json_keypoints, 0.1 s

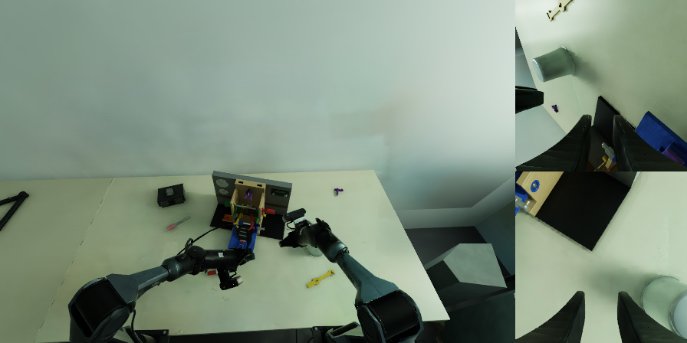R 314 -205 129, 36 12 -92, 31 -95 0, 26. L 248 -28 124, 25 -73 -64, 5 67 -74, 20. Camera -54 -41 936, 66 -3 -75, -3 -100 1
{"right": {"points": [270.7, -218.6, 240.2, 307.3, -182.7, 129.3, 321.5, -226.5, 129.4]}, "left": {"points": [217.3, 58.7, 200.4, 248.5, -15.2, 109.0, 246.6, -41.7, 138.3]}}

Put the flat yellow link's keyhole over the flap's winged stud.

{"right": {"points": [258.9, -236.5, 234.2, 293.6, -203.2, 121.9, 298.3, -248.9, 119.2]}, "left": {"points": [217.0, 58.8, 200.3, 248.2, -15.2, 109.0, 246.4, -41.4, 138.0]}}
